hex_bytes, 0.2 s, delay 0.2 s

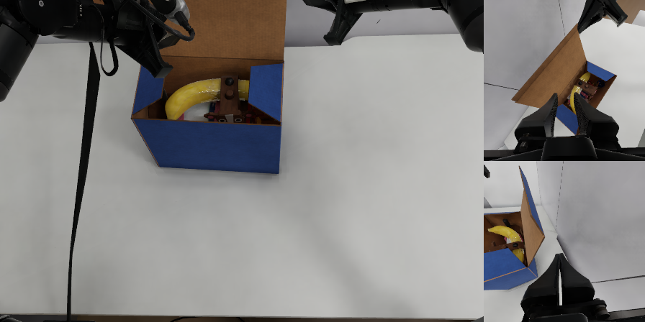R 77 558 515, -74 53 42, 40 -16 90, 0. L -134 513 426, 46 75 47, 55 17 -82, 29. Camera 851, -5 92 40, 100 5 0

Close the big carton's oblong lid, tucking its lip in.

8058017FE800800800FFF8897C38118328239C1B30
